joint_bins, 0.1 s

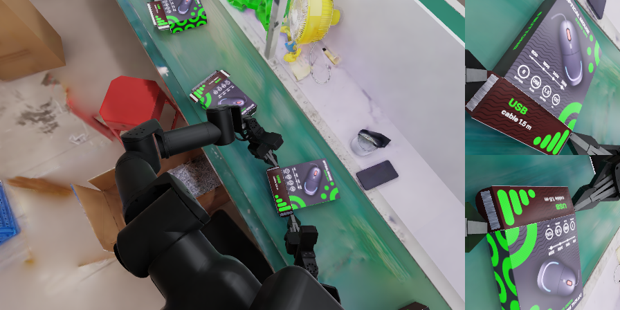R joints 22 -17 34 -129 12 47 16, 273 24 44, 51 57 -64, 75 -66 1, 0. L joints -4 52 -24 -96 9 7 -61, 372 222 46, 9 -71 -70, -99 -13 0, 0. Camera 93 144 920, 20 22 -95, 74 -67 0

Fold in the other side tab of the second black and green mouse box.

126 129 129 130 128 128 128 0 129 127 127 127 127 128 129 0
